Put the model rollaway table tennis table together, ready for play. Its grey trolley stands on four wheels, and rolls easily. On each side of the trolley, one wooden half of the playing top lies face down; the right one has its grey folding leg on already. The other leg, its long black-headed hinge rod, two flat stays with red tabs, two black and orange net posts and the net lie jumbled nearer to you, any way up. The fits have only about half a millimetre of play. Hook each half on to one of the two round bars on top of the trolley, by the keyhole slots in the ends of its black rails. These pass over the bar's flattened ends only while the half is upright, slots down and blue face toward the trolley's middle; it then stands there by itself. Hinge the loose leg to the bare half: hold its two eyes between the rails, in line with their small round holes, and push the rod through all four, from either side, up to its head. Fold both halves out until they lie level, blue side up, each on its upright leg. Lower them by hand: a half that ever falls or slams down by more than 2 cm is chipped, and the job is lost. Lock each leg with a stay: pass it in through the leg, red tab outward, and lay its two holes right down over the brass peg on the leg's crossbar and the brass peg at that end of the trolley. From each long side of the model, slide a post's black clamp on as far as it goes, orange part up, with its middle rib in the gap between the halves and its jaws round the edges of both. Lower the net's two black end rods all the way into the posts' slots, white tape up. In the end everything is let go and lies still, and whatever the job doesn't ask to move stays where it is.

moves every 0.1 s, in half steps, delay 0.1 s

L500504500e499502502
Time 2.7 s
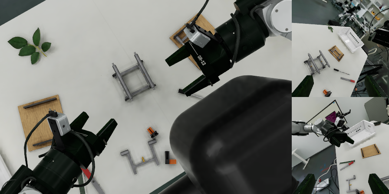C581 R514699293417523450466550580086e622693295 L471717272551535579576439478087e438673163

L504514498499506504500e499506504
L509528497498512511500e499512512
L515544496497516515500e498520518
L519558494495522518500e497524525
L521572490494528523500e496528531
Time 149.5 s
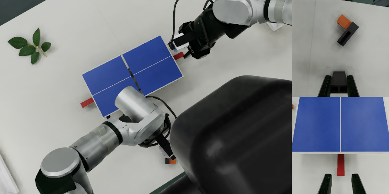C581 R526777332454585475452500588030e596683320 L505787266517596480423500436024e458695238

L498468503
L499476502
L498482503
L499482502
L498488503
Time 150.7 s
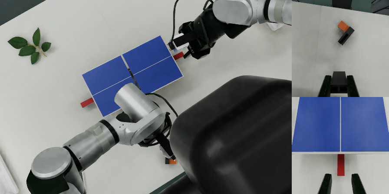C581 R526777332454585475452500588030e596683320 L505780266517597480423500436024e454692238

hold
L502498504504506498490e497500498
L507494512515522496490e494502491
L515486525529540493490e490504486
L528476534540554491490e487506479
L537462545552566492490e484506474
L543444551561572493490e481506470
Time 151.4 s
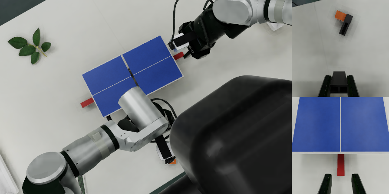C581 R526777332454585475452500588030e596683320 L508777273517599498407515467024e452692235

L546428553564572495490e480504469
L547416552565570501490e483504469
L546408546563562504490e486504471
L541412535555550504490e486504474
L530426523544536503490e489502480
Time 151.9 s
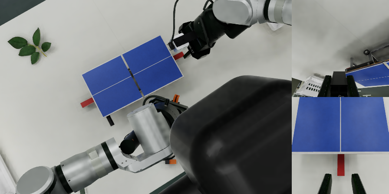C581 R526777332454585475452500588030e596683320 L519757286527588539408512537024e448693228

L518454512528520502490e493502485
L507482505510508500490e497502493
L503496499
hold
hold
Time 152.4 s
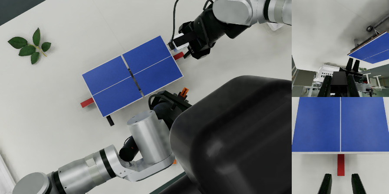C581 R526777332454585475452500588030e596682320 L522749289532581549414504550024e447693226

hold
R498480492498496503500e508488506
R498436472491486506500e524464514
R501404452487478508500e535444519
R501416460492480509500e531450514
R504460481498490503500e515476506
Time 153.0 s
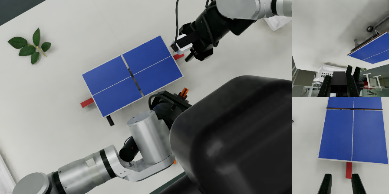C581 R526765325453581465444503583030e600677322 L522749289532581549414504550024e447694225

R503492495
R501498498
hold
hold
hold
